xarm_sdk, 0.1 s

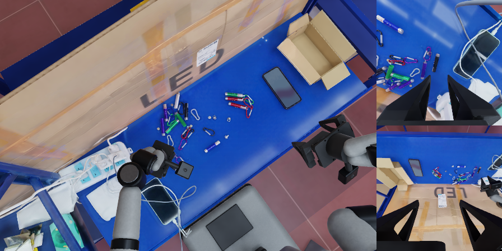R 269 -246 326, 54 1 -84, -2 100 0, 89. L 451 94 87, -14 -9 -99, -52 86 0, 36. Camera 316 97 1102, 19 -13 -97, -58 -82 0
right.set_servo_cartesian([269.0, -246.0, 325.8, -180.0, 32.4, -179.0])
right.set_gripper_position(839)
left.set_servo_cartesian([451.5, 94.3, 87.2, -179.9, -9.5, -148.9])
left.set_gripper_position(336)

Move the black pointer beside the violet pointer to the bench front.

left.set_servo_cartesian([452.5, 88.0, 72.5, -179.9, -10.6, -152.9])
left.set_gripper_position(332)
